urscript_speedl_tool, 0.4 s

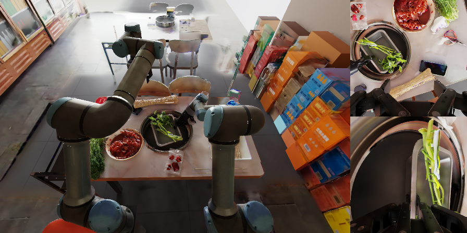R 24 983 724, -55 81 -18, -77 -58 -26, 11. L -197 637 830, 0 100 -1, -95 0 31, 87. Camera 1036, 2 76 65, 100 -2 0

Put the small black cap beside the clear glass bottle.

speedl(in_tool([-0.001, -0.020, 0.027, 0.17, -0.01, 0.00]), a=5) # right
rq_move(168) # right
speedl(in_tool([0.000, 0.000, 0.000, 0.00, 0.00, 0.00]), a=5) # left
rq_move(1) # left
